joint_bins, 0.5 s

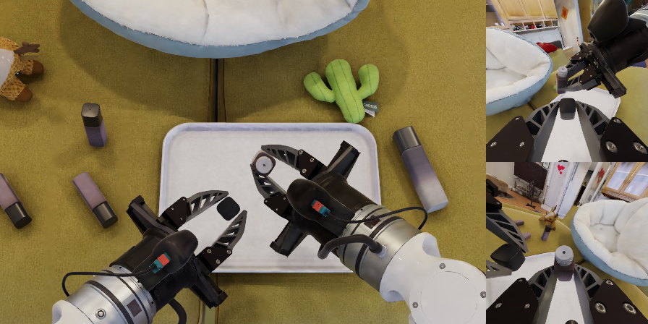R joints -104 -51 82 -104 3 0 28, 482 -130 131, 72 60 -33, 69 -60 41, 24. L joints 99 -67 -57 -110 5 13 -12, 424 -79 133, 67 -68 -29, -74 -62 -27, 27. Camera 117 -82 895, 44 -2 -90, -5 -100 0

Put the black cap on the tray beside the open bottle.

128 128 128 128 128 128 128 31 100 99 127 171 119 145 125 31
